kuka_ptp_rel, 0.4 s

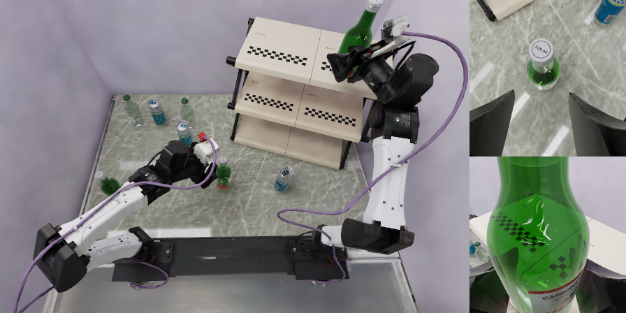R joints -12 77 101 -14 -37 5, 383 -281 533, 90 42 14, 42 -91 2, 60. L joints -40 60 46 -17 11 7, 234 71 188, 52 -68 -51, -79 -61 -1, 64. Camera -173 13 949, 51 -3 -86, -2 -100 2

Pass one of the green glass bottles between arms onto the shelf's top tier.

R: PTP_REL {A1 3.08, A2 7.71, A3 4.06, A4 4.54, A5 4.90, A6 -1.20}
R: GRIP(20.0)
L: PTP_REL {A1 0.10, A2 0.00, A3 -0.16, A4 0.16, A5 0.08, A6 0.07}
L: GRIP(63.6)
